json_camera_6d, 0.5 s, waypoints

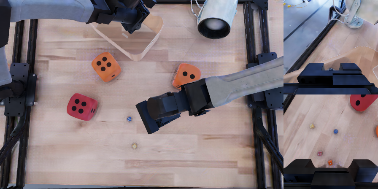R 81 53 666, -38 28 88, -41 -90 11, 41. L -19 -267 711, 54 -22 81, 52 84 -12, 11. Camera 695, -1 -12 -99
{"right": {"position": [0.081, 0.053, 0.666], "rotation": [-0.829, 0.324, -0.456, -0.413, -0.904, 0.110], "gripper": 0.041}, "left": {"position": [-0.019, -0.267, 0.711], "rotation": [0.657, -0.491, -0.572, 0.524, 0.843, -0.121], "gripper": 0.011}}

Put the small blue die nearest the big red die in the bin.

{"right": {"position": [0.076, 0.059, 0.676], "rotation": [-0.820, 0.338, -0.462, -0.434, -0.894, 0.116], "gripper": 0.041}, "left": {"position": [-0.021, -0.275, 0.714], "rotation": [0.644, -0.504, -0.575, 0.546, 0.830, -0.115], "gripper": 0.006}}
